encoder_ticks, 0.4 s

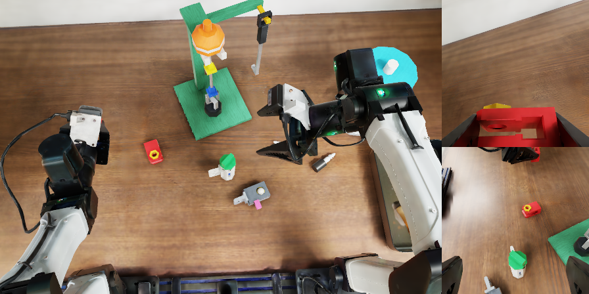R joints 5 82 71 -63 -58 -68, 269 -78 265, 7 86 -51, 99 -10 -3, 78. L joints 9 70 22 24 3 21, 355 293 150, 90 9 -42, -4 -96 -29, 54. Camera -1 5 890, 36 0 -93, -4 -100 -1
2105,2977,2854,1330,1388,1272,78,2148,2842,2293,2322,2085,2291,54

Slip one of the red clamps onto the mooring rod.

2117,3112,3009,1017,1342,915,78,2048,2674,2246,2258,2072,2454,14
